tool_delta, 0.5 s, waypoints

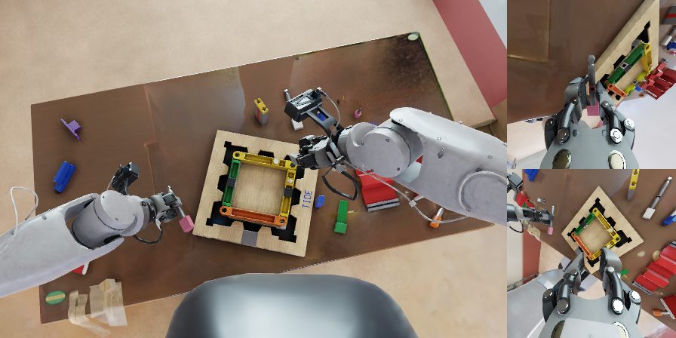R 95 744 248, -54 82 20, 73 34 59, 28. L -193 903 175, 34 89 31, 74 -46 50, 11. Camera 1005, 0 96 28, 100 0 0

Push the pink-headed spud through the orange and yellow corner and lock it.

R498498515500500500499 L490557509484498477489
